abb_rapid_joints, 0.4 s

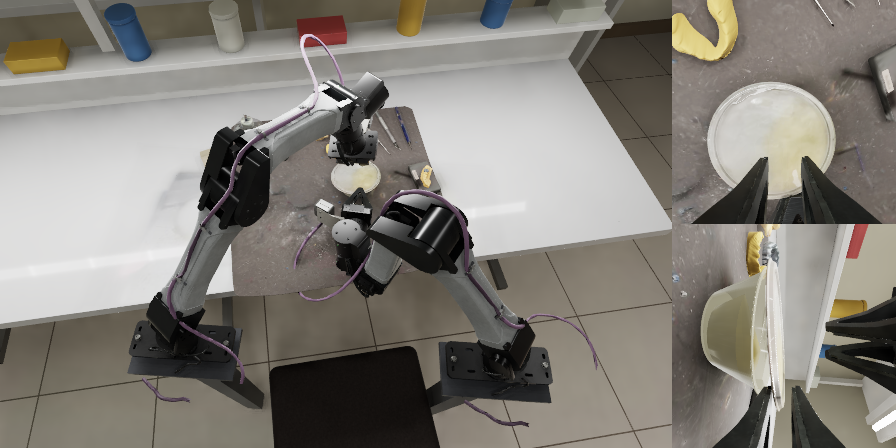R joints 57 138 50 79 62 -83, 360 -26 60, 99 -8 -8, 8 1 100, 12. L joints -38 137 126 -62 0 -32, 423 -17 106, 22 -18 -96, -11 -98 16, 21. Camera -176 5 872, 49 2 -87, 6 -100 1
T_ROB_R: MoveAbsJ [57.1,137.8,49.5,78.7,61.6,-82.9], vmax, fine, tool0;
T_ROB_R: g_MoveTo 11.9;
T_ROB_L: MoveAbsJ [-37.7,137.2,125.7,-61.7,0.3,-32.2], vmax, fine, tool0;
T_ROB_L: g_MoveTo 21.0;

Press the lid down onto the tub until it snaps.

T_ROB_R: MoveAbsJ [57.9,137.4,48.8,78.7,62.4,-82.6], vmax, fine, tool0;
T_ROB_R: g_MoveTo 10.9;
T_ROB_L: MoveAbsJ [-37.8,136.9,125.0,-61.2,0.3,-32.2], vmax, fine, tool0;
T_ROB_L: g_MoveTo 20.1;
